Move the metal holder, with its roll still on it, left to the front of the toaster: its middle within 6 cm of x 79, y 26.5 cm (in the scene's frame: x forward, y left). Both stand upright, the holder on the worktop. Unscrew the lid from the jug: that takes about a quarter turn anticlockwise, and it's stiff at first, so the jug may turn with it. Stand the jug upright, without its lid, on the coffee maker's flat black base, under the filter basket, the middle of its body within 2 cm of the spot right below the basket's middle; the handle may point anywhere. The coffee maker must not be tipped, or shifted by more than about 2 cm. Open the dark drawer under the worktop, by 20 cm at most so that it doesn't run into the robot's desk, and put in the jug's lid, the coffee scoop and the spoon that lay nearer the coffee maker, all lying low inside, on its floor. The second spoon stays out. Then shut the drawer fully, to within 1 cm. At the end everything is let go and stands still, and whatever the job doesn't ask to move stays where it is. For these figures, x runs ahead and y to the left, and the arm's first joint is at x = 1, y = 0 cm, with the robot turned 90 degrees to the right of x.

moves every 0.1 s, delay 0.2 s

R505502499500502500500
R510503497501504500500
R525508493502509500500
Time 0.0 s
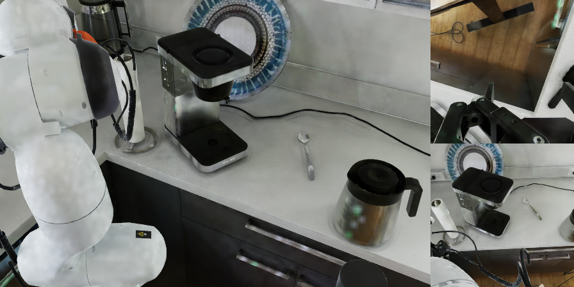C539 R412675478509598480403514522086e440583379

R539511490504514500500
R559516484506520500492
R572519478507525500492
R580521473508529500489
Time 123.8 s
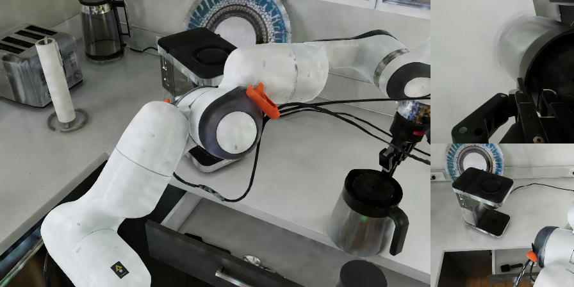C539 R603687450487599495425487436015e500618412

R501494500
R501491500
R501488500
R501483500
R501478501
R501470501
R502463502
R502456502
R503452503
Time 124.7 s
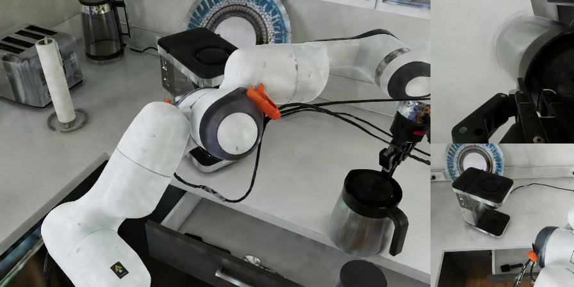C539 R603686450486599495425486436015e501618412

R504455504501501497500
R504461504501501497500
R504469504501501497500
R504475504501501497500
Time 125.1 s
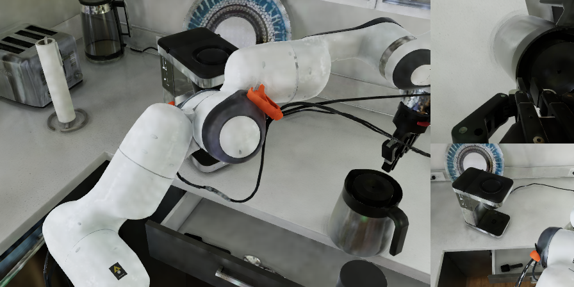C539 R603679449485599495426485435015e502619411

R504477505501502497500
R503478505501502497500
R503477505501502496500
R503476504502502496500
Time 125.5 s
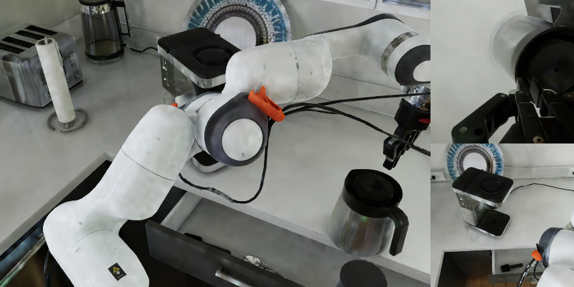C539 R603678449484599494426484435015e503620410

R502478503501501497500
R500483501
R498490499
R498496499
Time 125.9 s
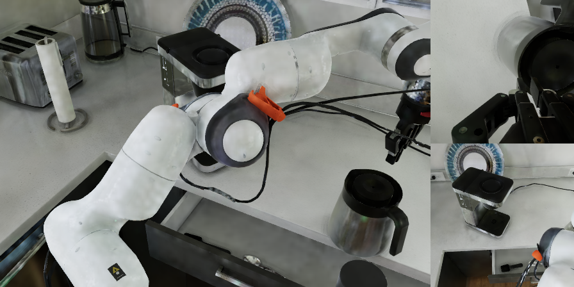C539 R604674450487599495425487435015e504620410

R498501499
R498503499
R498503500
R498502499
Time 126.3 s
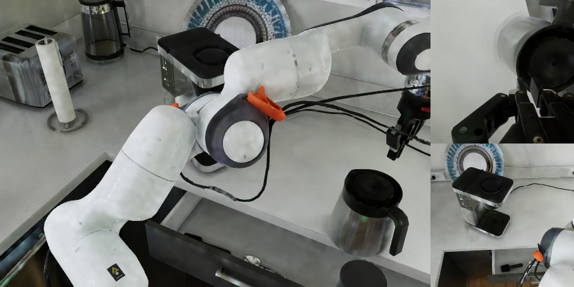C539 R604672450488599495425488436015e504620409

R498502499
R499502499
hold
hold
hold
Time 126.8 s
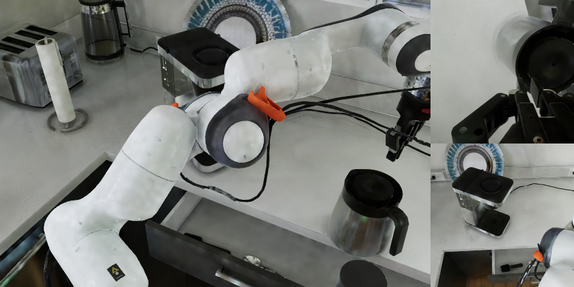C539 R604672450487599495425487436015e504620410

hold
hold
hold
hold
hold
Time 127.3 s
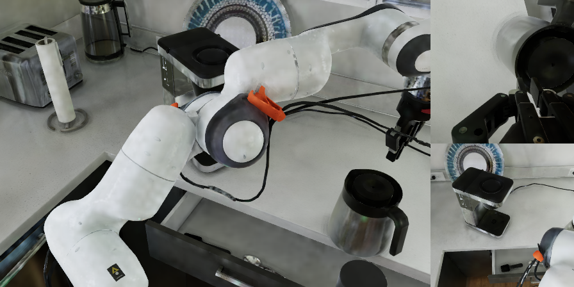C539 R604672450487599495424487436015e504619409

hold
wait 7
R502500496502501500500
R504500493503502500500
R508501483506504500513
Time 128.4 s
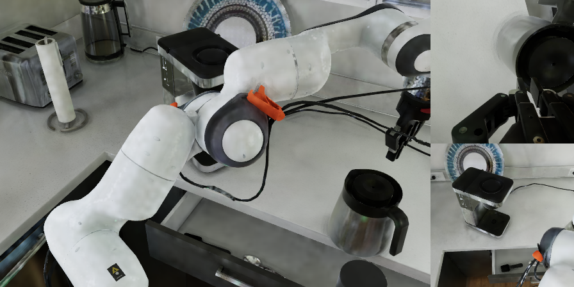C539 R604672450487599496424487436015e503619409

R512501475509505501513
R516501466514507501521
R519501460517509502513
R515502457519509503520
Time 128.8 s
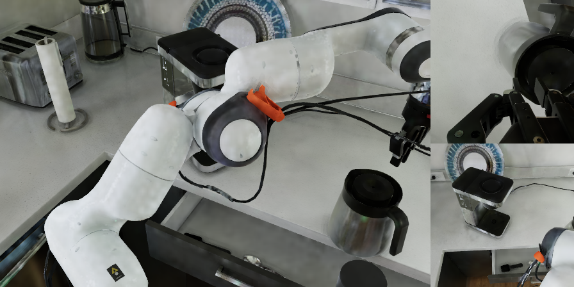C539 R607673445488599499422490438027e503617407

R510504457519509504512
R501507460519508506510
R494509463519508507500
R489512466519507508506
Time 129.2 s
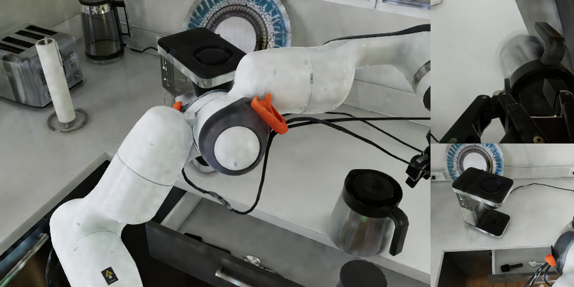C539 R612674428486598517416498446049e504613399

R487513463520508508500
R500500500500500500500
R500500500500500500500
R505495503
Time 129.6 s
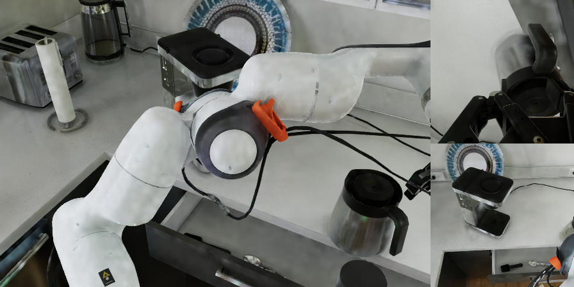C539 R610677426483596522415497447055e504611396

R505494502
R505495502
R505496502
R505497501
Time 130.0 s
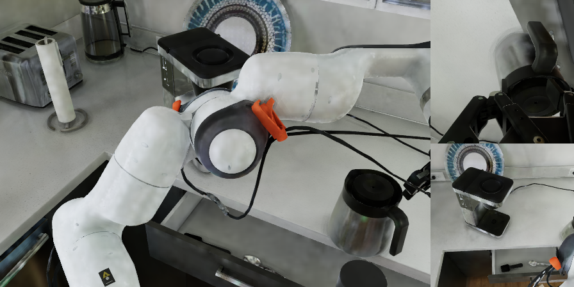C539 R610677427483596522415497447055e503611396

R505497501
R505498501498501498500
R505499500497501498500
R504502500494502496500
R502505500491503494500
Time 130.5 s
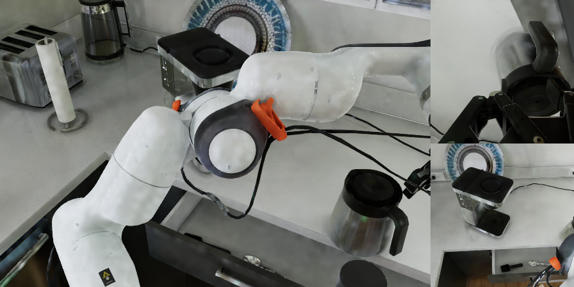C539 R610677427484596522415498447055e503611397

R500507499489504492500
R495510498488504491500
R488510495490504493500
R482509491492505495500
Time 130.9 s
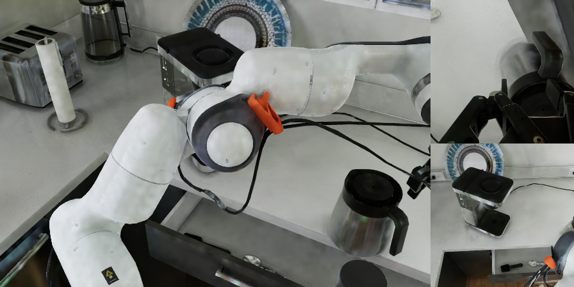C539 R613678427491599512414499449055e501610399

R478508486495505497500
R475508482497505498500
R474508481498504499500
R473509482499504499500
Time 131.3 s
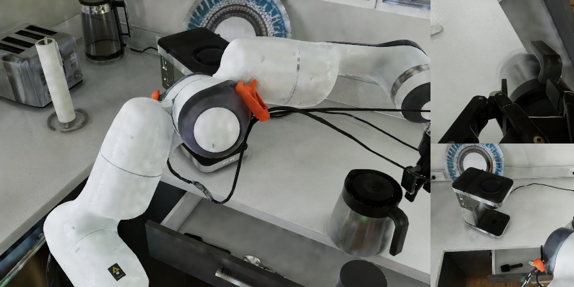C539 R612680426499600502412500452055e495606402

R476512484502503501500
R478514487504503502500
R484518488507502504500
R489520490510501505500
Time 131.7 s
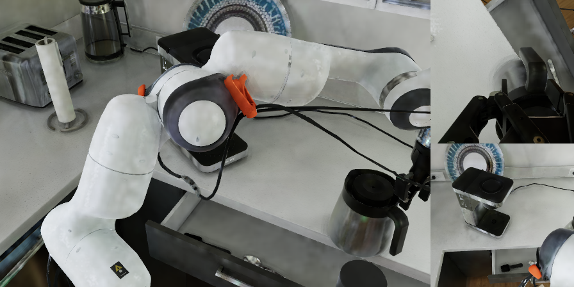C539 R608681421500600500411500455055e490601401

R493521494514500506500
R496521496517500507500
R497519498517499507500
R497518500517499508500
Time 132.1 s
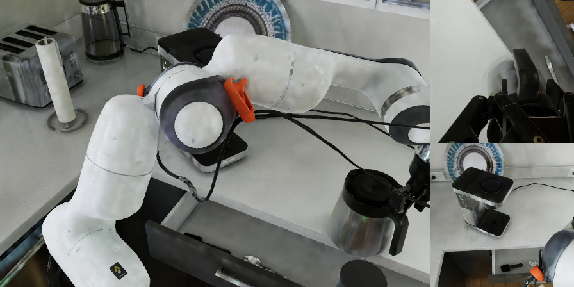C539 R606686417496600507410500457055e490600399

R497515502514498507500
R499510496512499506500
R500500500500500500500
R500500500
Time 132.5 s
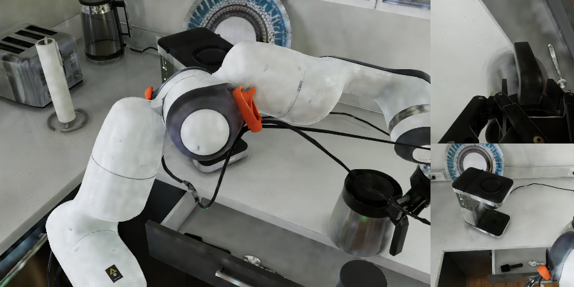C539 R605690419491598518410500456055e493602397

hold
hold
hold
hold
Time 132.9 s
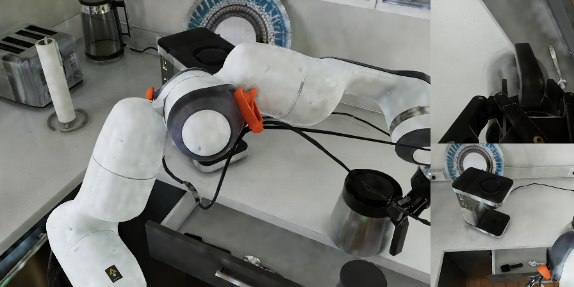C539 R605691419491598518410500456055e493602397

hold
R497500500
R496500499
R494500499
R492501497
R491502497502500502500
R490503496504501502500
